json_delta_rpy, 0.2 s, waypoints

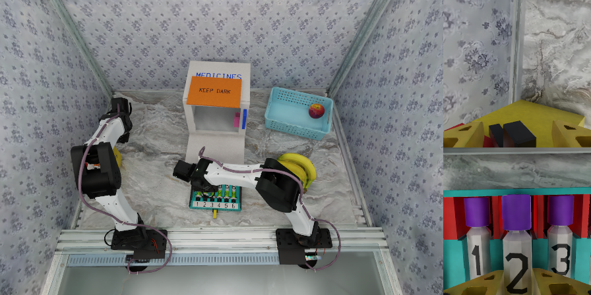R 202 62 50, 27 0 -96, -6 -100 -2, 16. L 394 462 121, 23 61 -76, 7 -79 -61, 42. Camera -161 -1 978, 50 0 -86, -1 -100 0

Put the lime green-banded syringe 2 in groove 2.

{"right": {"position": {"x": 0.4, "y": -1.2, "z": -4.7}, "rotation": {"roll": -0.6, "pitch": 0.7, "yaw": -0.1}, "grip": 0.00}, "left": {"position": {"x": -0.6, "y": 1.0, "z": 0.2}, "rotation": {"roll": 0.1, "pitch": 0.0, "yaw": 0.0}, "grip": 0.46}}
